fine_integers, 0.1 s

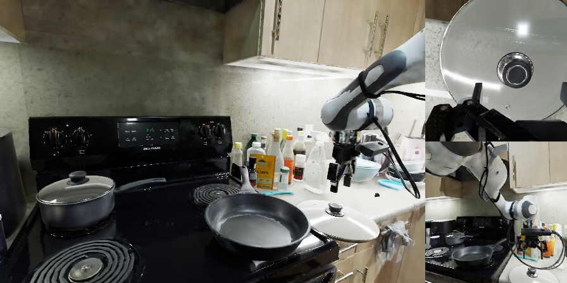R 611 -244 121, -3 -1 -100, -16 99 -1, 88. Camera 165 474 422, 88 -43 -20, -43 -90 3
61084,-24393,12054,2550,-31038,183,8755

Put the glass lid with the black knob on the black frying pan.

62145,-24705,12256,2711,-31283,-68,8756
